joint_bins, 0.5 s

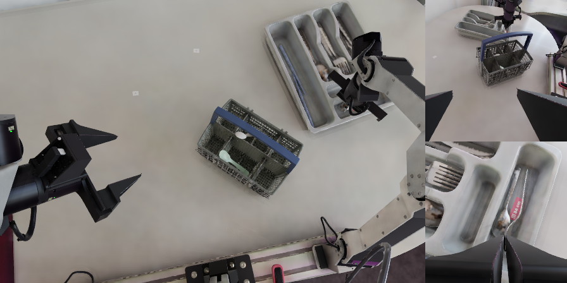R joints -15 115 77 -44 14 44, 367 -441 58, 6 -29 -95, -87 -49 9, 3. L joints -12 76 78 -62 36 44, 273 125 293, 28 -65 -70, -92 -40 1, 87. Camera 151 -11 761, 25 -5 -97, -19 -98 0

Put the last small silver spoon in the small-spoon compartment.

127 133 125 137 132 127 0 128 128 128 128 128 128 255
